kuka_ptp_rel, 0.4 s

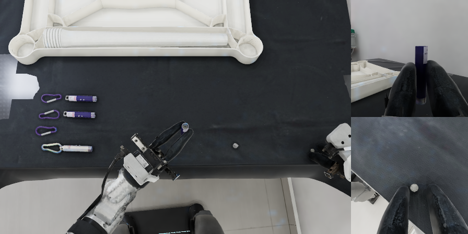R joints -40 -89 81 33 78 -18 42, 228 -355 12, 47 32 -82, 57 -82 0, 18. L joints -30 17 -41 21 -28 -43 -17, 277 -50 134, 55 -76 35, -81 -59 1, 12. Camera 149 -8 719, 26 -5 -96, -11 -99 3

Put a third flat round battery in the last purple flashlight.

R: PTP_REL {A1 0.57, A2 0.01, A3 -0.04, A4 0.03, A5 0.57, A6 -0.69, A7 0.04}
R: GRIP(3.0)
L: GRIP(0.0)
